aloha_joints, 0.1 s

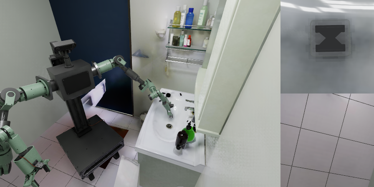R joints 128 -60 -71 -118 46 142 -15, 507 -447 103, 29 3 -96, 63 -76 17, 75. L joints 58 60 -62 -87 -17 106 -65, 613 652 -35, 18 49 -85, 57 -76 -32, 74. Torso joints 506. Base. Camera 1149 -345 927, -58 59 -56, 71 70 0
[1.007, 1.050, -1.086, -1.521, -0.303, 1.852, -1.131, 0.98, 2.242, -1.046, -1.242, -2.056, 0.804, 2.476, -0.266, 1.00, 0.506, 0.000, 0.000, 0.000]

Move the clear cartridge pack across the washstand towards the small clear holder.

[0.998, 1.060, -1.095, -1.436, -0.328, 1.807, -1.112, 1.00, 2.242, -1.046, -1.242, -2.056, 0.804, 2.476, -0.266, 1.00, 0.506, 0.000, 0.000, 0.000]
